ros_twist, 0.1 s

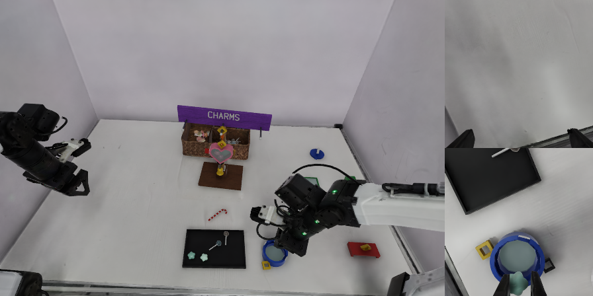R 166 -166 72, 13 31 -94, 92 -40 -1, 16. L 249 375 178, 24 -8 -97, -33 -94 0, 83. Camera -163 -11 691, 75 0 -67, 2 -100 2

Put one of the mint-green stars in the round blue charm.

right_twist: {linear: {x: -0.004, y: 0.025, z: -0.067}, angular: {x: 0.00, y: 0.00, z: 0.00}}
right_gripper: {position: 0.011}
left_twist: {linear: {x: 0.000, y: 0.000, z: 0.000}, angular: {x: 0.00, y: 0.00, z: 0.00}}
left_gripper: {position: 0.084}
